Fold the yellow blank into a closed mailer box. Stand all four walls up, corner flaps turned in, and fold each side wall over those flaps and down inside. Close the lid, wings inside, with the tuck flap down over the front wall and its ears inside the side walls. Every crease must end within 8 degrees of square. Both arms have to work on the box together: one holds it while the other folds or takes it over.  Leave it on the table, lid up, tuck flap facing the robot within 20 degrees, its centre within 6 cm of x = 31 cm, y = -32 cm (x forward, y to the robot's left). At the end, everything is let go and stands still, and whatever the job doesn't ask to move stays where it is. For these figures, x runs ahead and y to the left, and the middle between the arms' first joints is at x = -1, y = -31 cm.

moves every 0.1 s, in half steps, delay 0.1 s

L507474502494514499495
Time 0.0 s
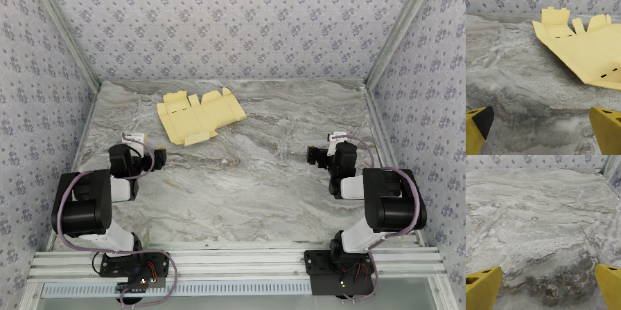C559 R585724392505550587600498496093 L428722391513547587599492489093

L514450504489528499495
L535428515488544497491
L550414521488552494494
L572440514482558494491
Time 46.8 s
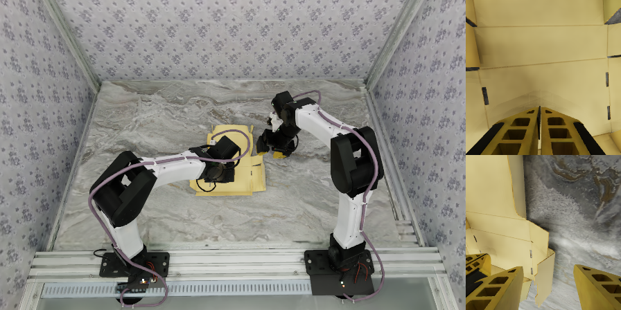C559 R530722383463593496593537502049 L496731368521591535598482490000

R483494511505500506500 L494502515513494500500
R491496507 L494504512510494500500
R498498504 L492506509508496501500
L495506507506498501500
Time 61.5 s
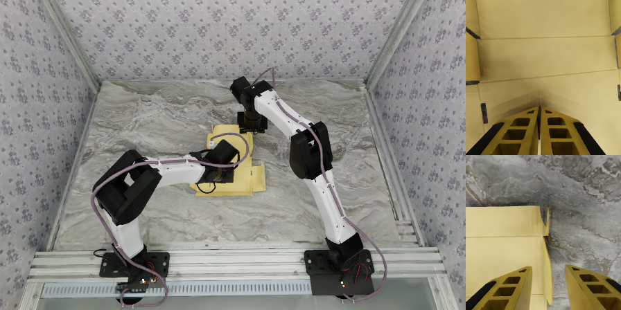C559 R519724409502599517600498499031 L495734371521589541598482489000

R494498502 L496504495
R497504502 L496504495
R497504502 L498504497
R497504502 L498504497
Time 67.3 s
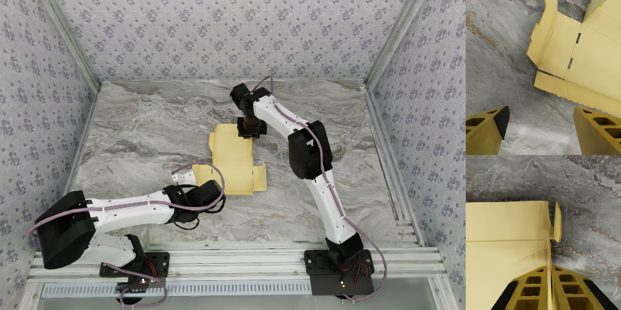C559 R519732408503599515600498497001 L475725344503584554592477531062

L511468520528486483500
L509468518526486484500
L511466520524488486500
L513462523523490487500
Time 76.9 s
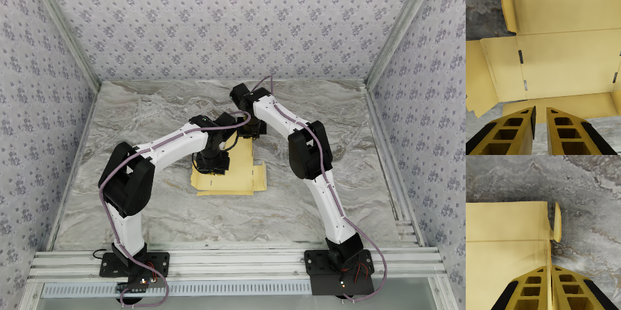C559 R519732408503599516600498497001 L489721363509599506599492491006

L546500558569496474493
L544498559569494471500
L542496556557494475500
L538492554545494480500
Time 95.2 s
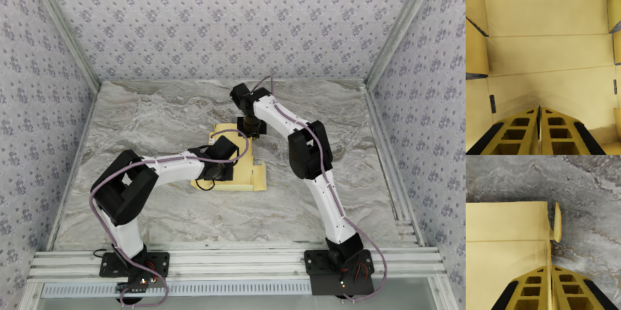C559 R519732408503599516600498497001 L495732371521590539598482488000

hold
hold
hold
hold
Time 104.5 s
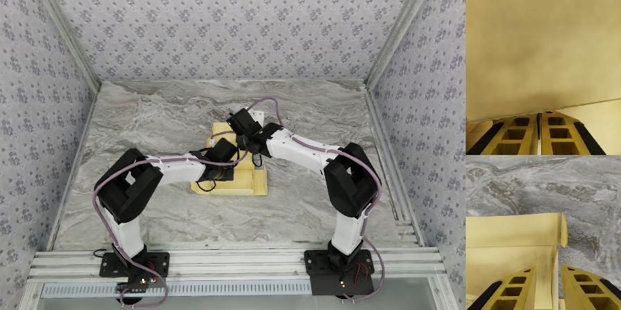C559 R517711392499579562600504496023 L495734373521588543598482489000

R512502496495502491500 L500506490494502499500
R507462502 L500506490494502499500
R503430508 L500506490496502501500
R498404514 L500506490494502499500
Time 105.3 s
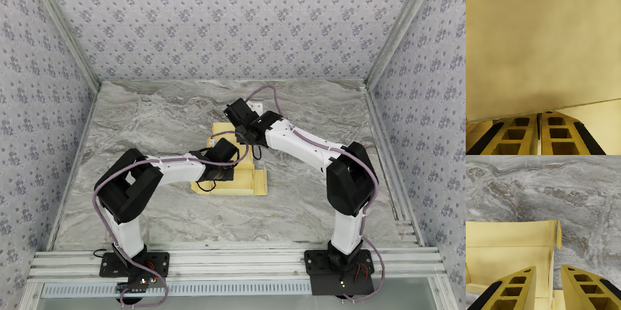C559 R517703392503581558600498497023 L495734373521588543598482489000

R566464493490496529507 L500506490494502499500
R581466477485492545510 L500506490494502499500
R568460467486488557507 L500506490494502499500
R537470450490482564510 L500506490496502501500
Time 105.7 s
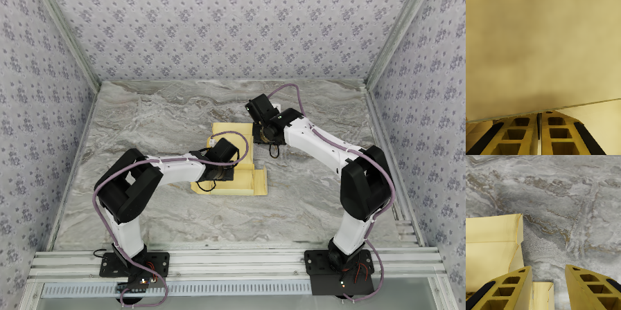C559 R532704390499587550600505494033 L495734373521588543598482489000

R518480445489480567507 L500506490494502499500
R503492439489478567510 L500506490494502499500
R494496441491478569507 L500506490494502499500
R480500439493478569510 L500506490493502501500
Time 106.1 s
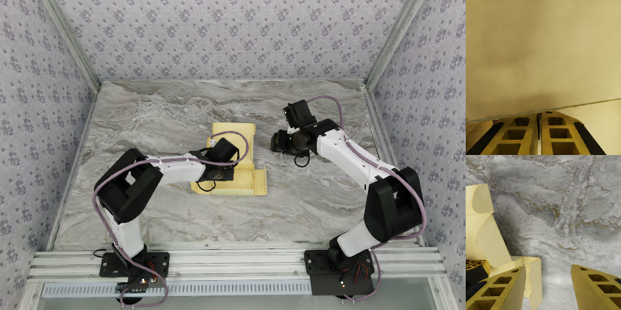C559 R542708379476589538596528494045 L495734373521588543598482489000

R471502441493480569507 L500506490494502499500
R456502451497480567510 L500506490496502501500
R450498466500482561506 L500506490494502499500
R449490477505484555500 L500506490494502499500
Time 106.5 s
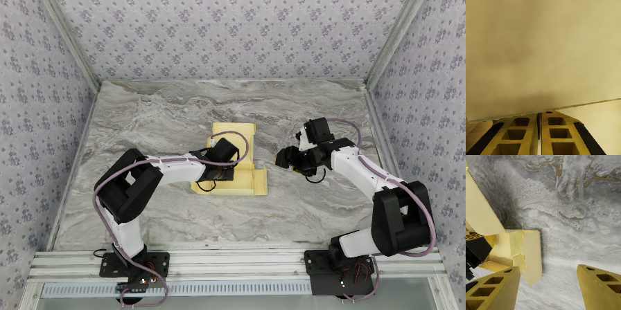C559 R544717367453585526586550492057 L495734373521588543598482489000

R455474495512488544500 L500506490494502499500
R460472504513490538507 L500506490494502499500
R461472508513492536507 L500506490494502499500
R464476506509492534500 L500506490494502499500
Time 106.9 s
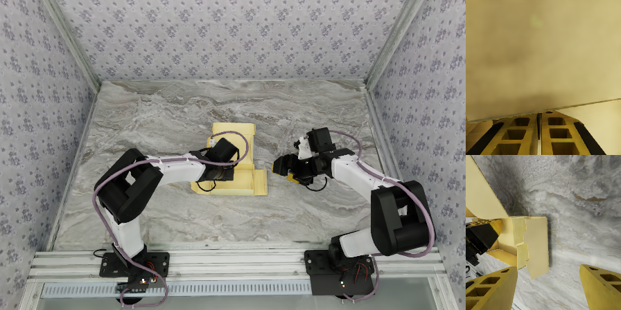C559 R540721363440577521578562494063 L495734373521588543598482489000

R465482505506494531500 L500506490496502501500
R469484506504496528500 L500506490496502501500
R471488505501496527500 L500506490493502501500
R472488504501496527500 L501506489494502499500
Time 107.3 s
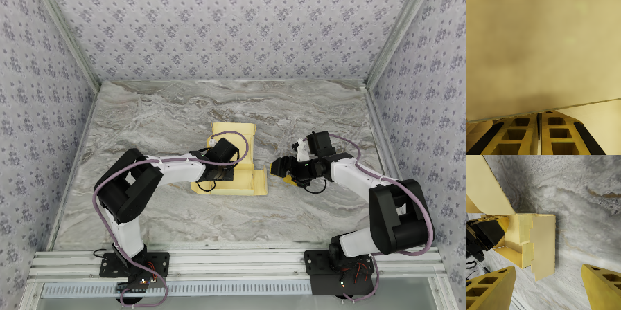C559 R538722362434572521573568496065 L495734373521588543598482489000

R474488503501496527500 L501506489494504499500
R477482503503496523500 L500506490494502499500
R481478508503498520500 L500506490493502501500
R482474509504498518500 L500506490494502499500
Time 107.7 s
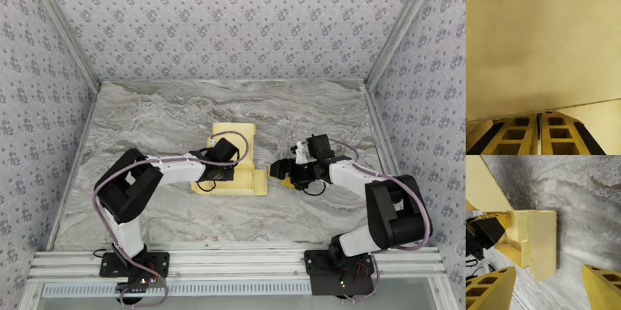C559 R536724361430569519570571495065 L495734373521588543598482489000

R483476508504498515500 L500506490494502499500
R485478507504498515500 L500506490494502499500
R485478507504498515500 L500506490494502499500
R487480506503498513500 L500506490494502499500
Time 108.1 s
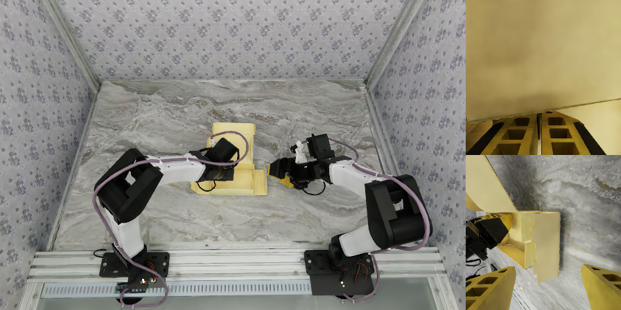C559 R535722362428567519568574496065 L495734373521588543598482489000

R491486505502498509500 L500506490494502499500
R494490502 L500506490494502499500
R498496501 L500506490494502499500
L500506490494502499500
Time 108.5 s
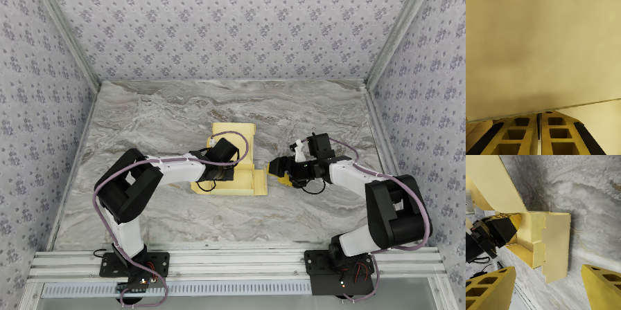C559 R534721362425564519565576497065 L495734373521588543598482489000

L500506490494502499500
L500506490494502499500
L500506490494502499500
R498500501507506487500 L500506490494502499500
R496502501514510473500 L500506490494502499500
R495502504521516463495 L500506490494502499500
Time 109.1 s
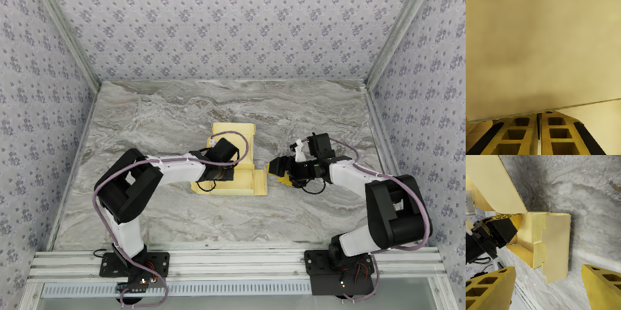C559 R534721362427565520566575496065 L495734373521588543598482489000

R495500504526518456495 L500506490494502499500
R503504510530522454494 L500506490494502499500
R511508514530526451500 L500506490494502499500
R514508514531526450495 L500506490494502499500
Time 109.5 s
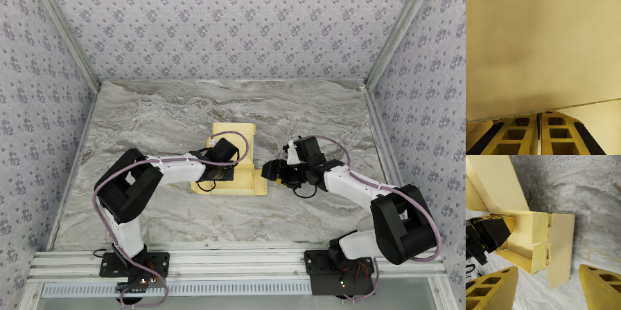C559 R530721361440574529578563501059 L495734373521588543598482489000

R516502518531528450500 L500506490494502499500
R519498518534528450495 L500506490494502499500
R521494519534530450500 L500506490494502499500
R520488522534530450495 L500506490494502499500
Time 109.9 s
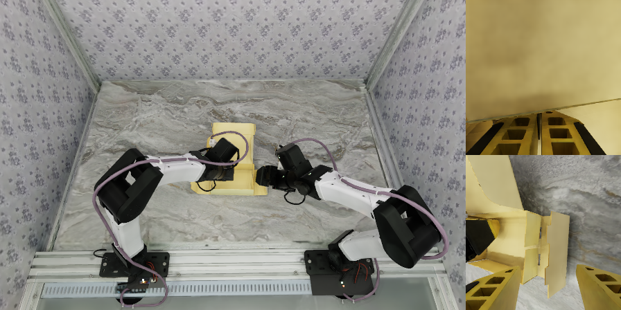C559 R529724360459581541590544503054 L495734373521588543598482489000

R520488522534532450500 L500506490494502502500
R523502525526526459500 L500506490494502499500
R527514522519522469500 L500506490494502499500
R529524520514518479500 L500506490494502499500
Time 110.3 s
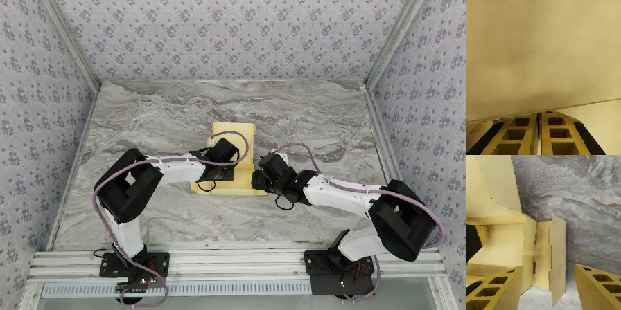C559 R528725361477582553596527500050 L495734373521588543598482489000

R520526515513512484500 L500506490494502499500
R514518512513508490500 L500506490494502499500
R512510506511506491500 L500506490494502499500
R509498508512506493500 L500506490494502499500
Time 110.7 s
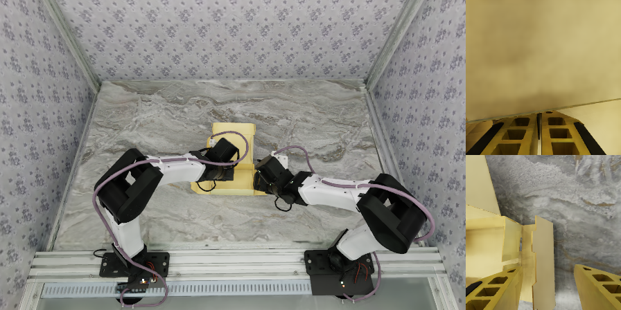C559 R530729362484582554598522496050 L495734373521588543598482489000

R507496509511506491500 L500506490494502499500
R509498505510506487488 L500506490494502499500
R511498504508504481488 L500506490496502501500
R512496506507504479482 L500506490493502501500
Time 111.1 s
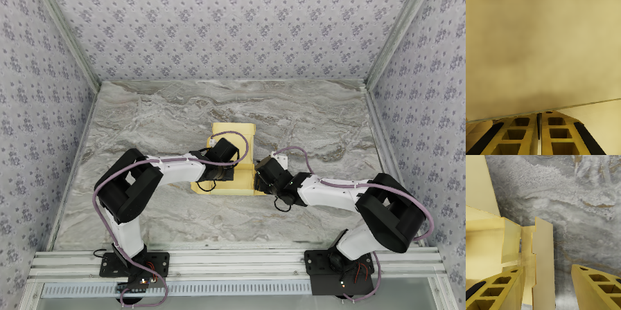C559 R530730362485581556598520496042 L495734373521588543598482489000

R513494507505504478488 L500506490493502501500
R513490507503504478483 L500506490494502499500
R509488505501502476489 L500506490494502499500
R512490503501502476485 L500506490496502501500
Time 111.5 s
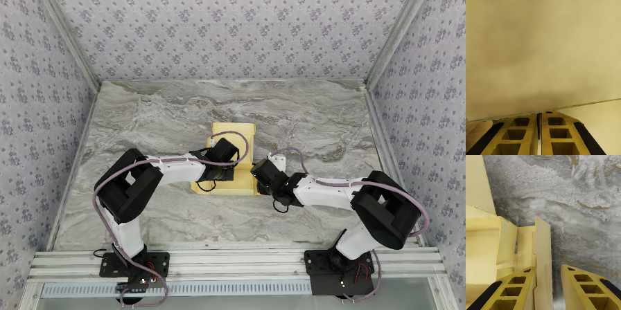C559 R531730362491581558599514496020 L495734373521588543598482489000

R514492502502502473490 L500506490493502501500
R516494500500502477487 L500506490494502499500
R516492500501502482493 L500506490494502499500
R507488502501502489500 L500506490494502499500
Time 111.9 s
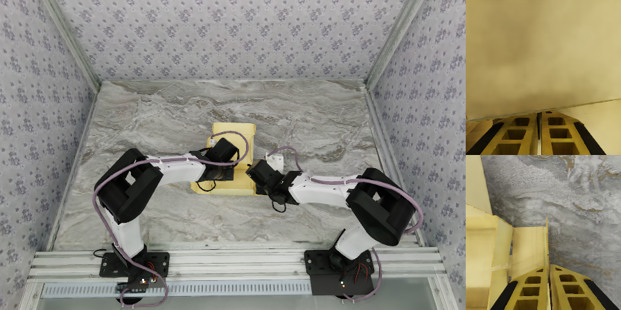C559 R531730362498582558600506496001 L495734373521588543598482489000

R507488502501502492500 L500506490493502501500
R507490502501502492500 L500506490493502501500
R507490502501502492500 L500506490493502501500
R507488502500502490500 L500506490494502499500
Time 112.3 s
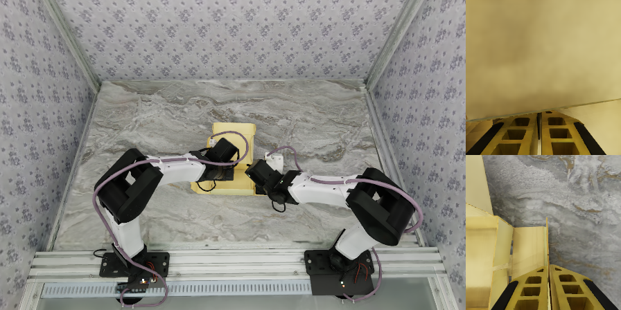C559 R531730362499582558600504496001 L495734373521588543598482489000

R507488502501502489500 L500506490494502499500
R504486502500502487500 L500506490493502501500
R504486502502502486500 L500506490493502501500
R502484503500502484500 L500506490493502501500
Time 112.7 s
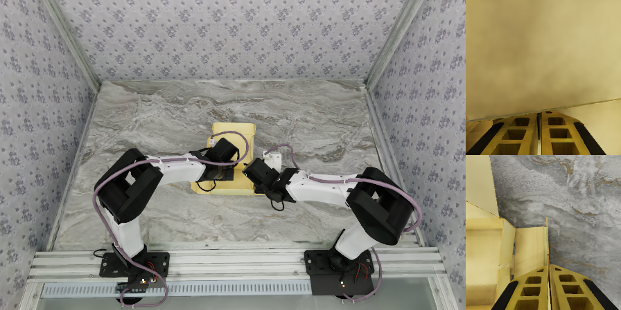C559 R531728363502582558600500496001 L495734373521588543598482489000

R501484502500502484500 L500506490494502499500
R498482501500502484500 L500506490494502499500
R498482501500504484500 L500506490493502501500
R498484501500504484500 L500506490493502501500
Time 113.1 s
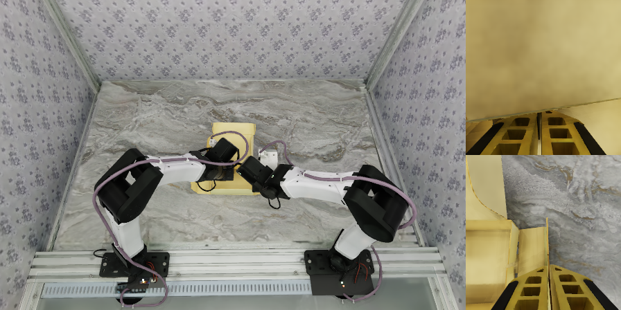C559 R529725363507582557600493497001 L495734373521588543598482489000

R498486501500504484500 L501504492
R500488500500504487500 L501504492
R501490502501504489500 L501504492
R504494502501504492500 L501504492
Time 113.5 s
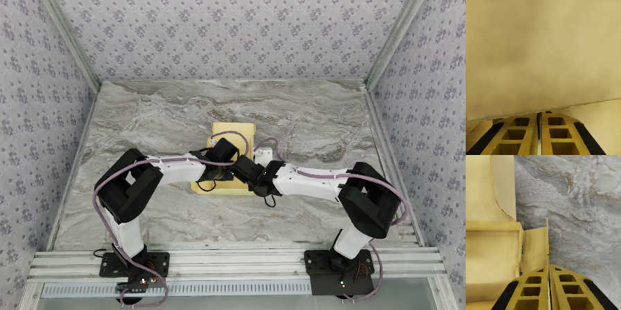C559 R527723363512581557599487497001 L495734373521588543598482489000

R507498502501504494500 L501504492
R510498503 L501504492
R508500501 L501504492
R510498503502504496526 L501504492
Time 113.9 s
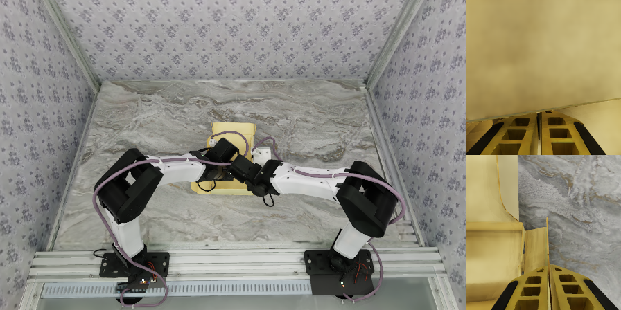C559 R527722363513581557599486497001 L495734373521588543598482489000

R510498503502504496526 L501504492
R507500502500502497518 L501504492
R504502499 L501504492
R503504498 L501504492
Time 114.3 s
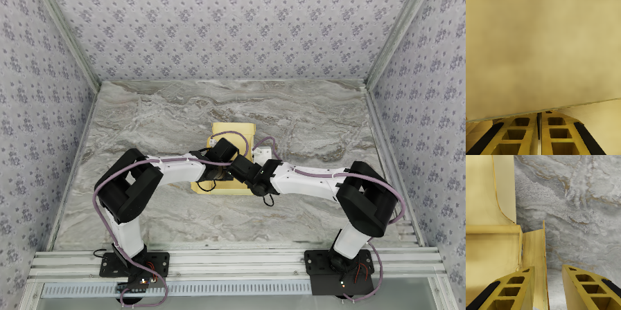C559 R527722363515580558599485495025 L495734373521588543598482489000

R503502498 L501504492
R502506499496500514505 L501504492
R502508499493498526505 L501504492
R500512497488496540507 L501504492
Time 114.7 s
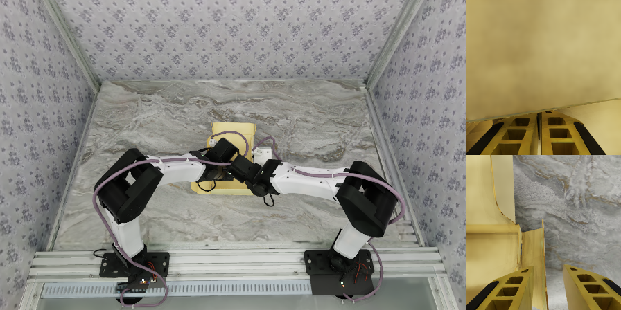C559 R528722363515581557599485495028 L495734373521588543598482489000

R495510497487494548505 L501504492
R482502499489492557508 L501504492
R470500501489490560505 L501504492
R469502499490488561507 L501504492
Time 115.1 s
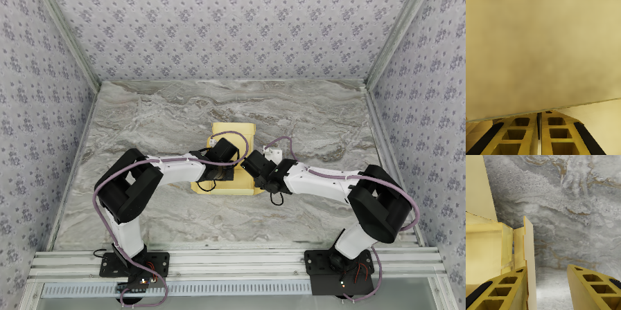C559 R532725363503586551600501492037 L495734373521588543598482489000

R466500499490486561505 L501504492
R465496497493486562508 L501504492
R462492500494484563505 L501504492
R457486501494480563507 L501504492
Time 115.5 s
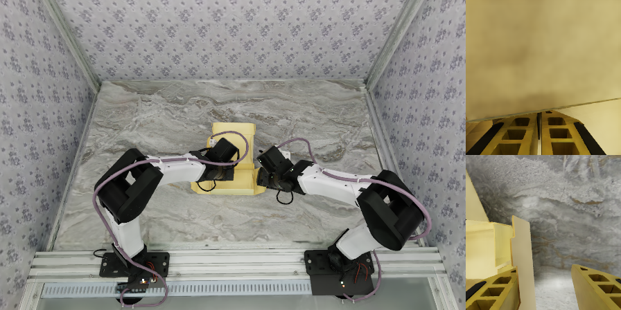C559 R533729362482589543596525489047 L495734373521588543598482489000

R456482502493476562505 L501504492
R451478503493474562507 L501504492
R452476500494472563505 L501504492
R453478496493470562507 L501504492
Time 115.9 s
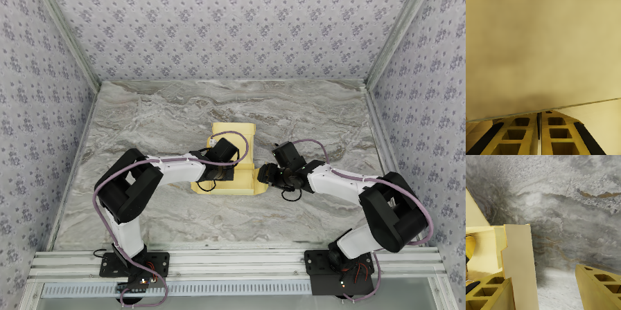C559 R532729364462585536588545487055 L495734373521588543598482489000

R455482492493468562505 L501504492
R457484491492466560507 L501504492
R457486488492466560505 L501504492
R462482487497472548500 L501504492
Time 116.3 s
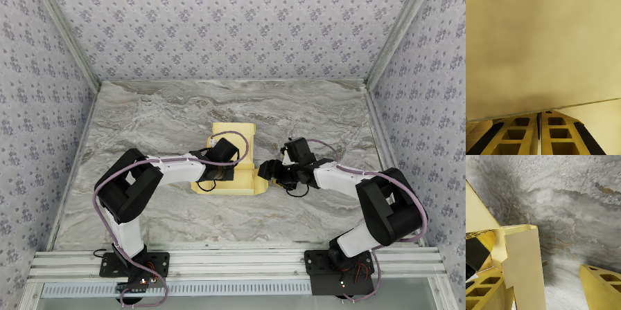C559 R530730364442577525577562487063 L495734373521588543598482489000

R464478487506476536500 L501504492
R470476485510480525500 L501504492
R476482489509482521500 L501504492
R481484489509484518500 L501504492
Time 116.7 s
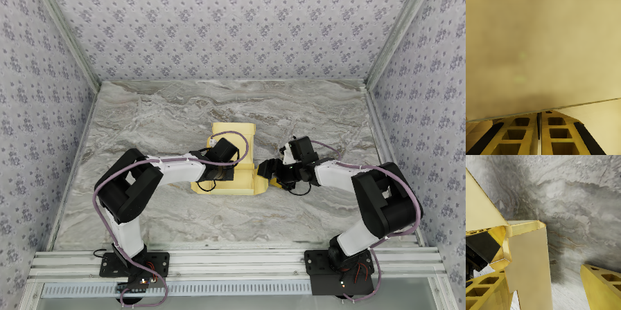C559 R528729364435573522572568488063 L495734373521588543598482489000

R483484491511486517500 L501504492
R485486494510488515500 L501504492
R487484500507492512500 L501504492
R491484505507496509500 L501504492
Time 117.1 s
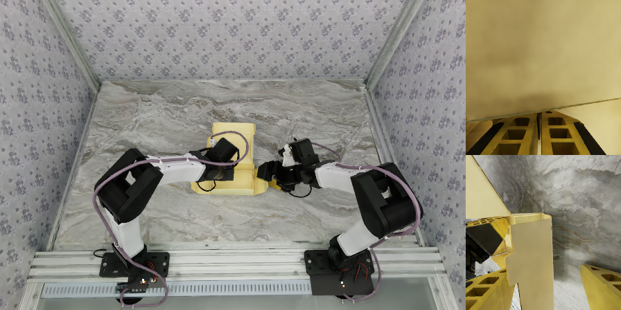C559 R526729362430568519569572494063 L495734373521588543598482489000

R495490504504498505500 L501504492
R498494501 L501504492
L501504492
L501504492
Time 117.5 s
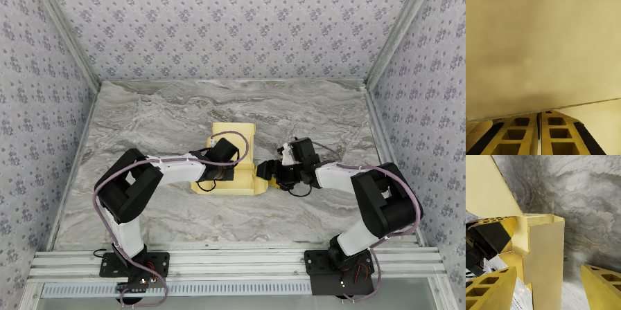C559 R525727363428566520567574496063 L495734373521588543598482489000

L501504492
R491498502500500503500 L501504492
R482500499501500507500 L501504492
R474496500501500507500 L501504492
R470498498 L501504492
R469496496 L501504492
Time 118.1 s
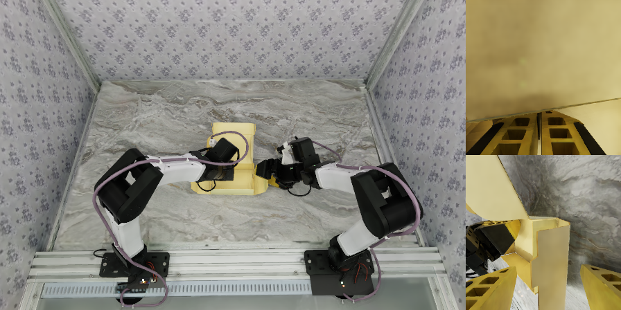C559 R524726364426564521565576498063 L495734373521588543598482489000

R472496497 L501504492
R478492502 L501504492
R481486505497502502500 L501504492
R481482508498502504500 L501504492
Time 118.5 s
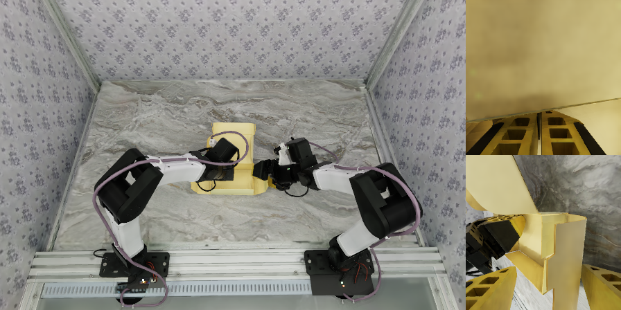C559 R522726362425563520564577497063 L495734373521588543598482489000

R478476507499502506500 L501504492
R473472508500500510500 L501504492
R469466509503500513500 L501504492
R467466510504500515500 L501504492
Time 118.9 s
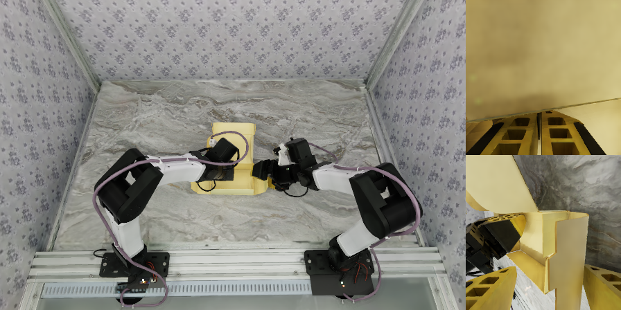C559 R521725362424563519563577495063 L495734373521588543598482489000

R467468510504500515500 L501504492
R468472508503500510500 L501504492
R471478505502500509500 L501504492
R475482504502498506500 L501504492
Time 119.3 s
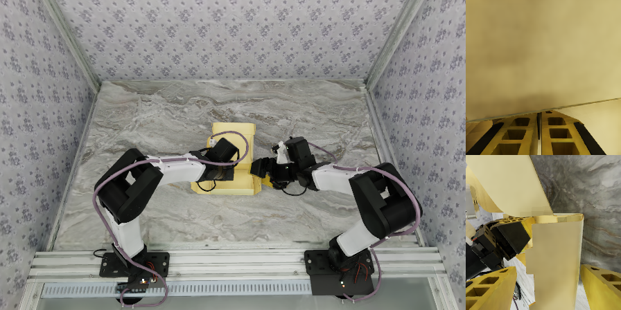C559 R519723363422559520560580496063 L495734373521588543598482489000

R479484506 L501504492
R482486506 L501504492
R482486506 L501504492
R484486505 L501504492
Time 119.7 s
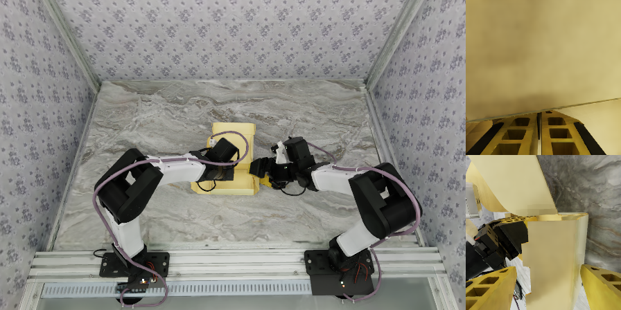C559 R518723363421558520559581496063 L495734373521588543598482489000

R482486506 L501504492
R485486507 L501504492
R489488509 L501504492
R495494507 L501504492
